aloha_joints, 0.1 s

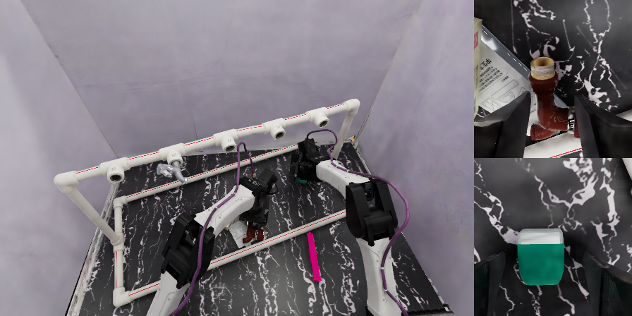R joints 9 136 105 -24 14 19, 566 -254 21, 60 -16 -78, -25 -97 1, 80. L joints -42 136 116 -57 -8 -26, 367 -13 30, 26 -6 -96, -25 -97 0, 46. Camera -41 55 844, 67 -3 -74, -7 -100 -3
[-0.730, 2.374, 2.021, -0.989, -0.135, -0.459, 0.50, 0.152, 2.372, 1.841, -0.411, 0.240, 0.329, 0.86]

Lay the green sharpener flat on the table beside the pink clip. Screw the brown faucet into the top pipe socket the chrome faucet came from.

[-0.720, 2.378, 1.998, -0.977, -0.127, -0.460, 0.50, 0.152, 2.377, 1.844, -0.406, 0.239, 0.327, 0.86]
